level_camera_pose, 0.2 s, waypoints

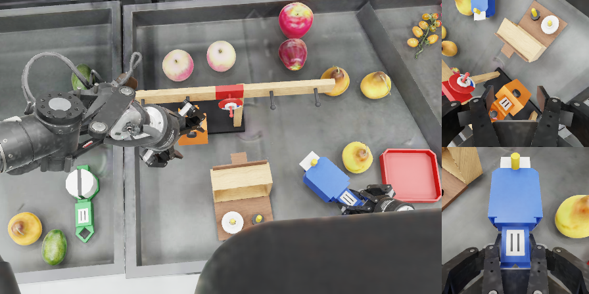R 303 994 211, -44 79 43, 71 1 70, 39. L -64 799 289, 35 92 16, -64 36 -68, 65. Camera 1053, 0 94 33, 100 0 0
R576749303456579543571501570039 L484700322535592516436536432065

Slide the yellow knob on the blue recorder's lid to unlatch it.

R571741305452579539564501577000 L484699322537592512442532425066
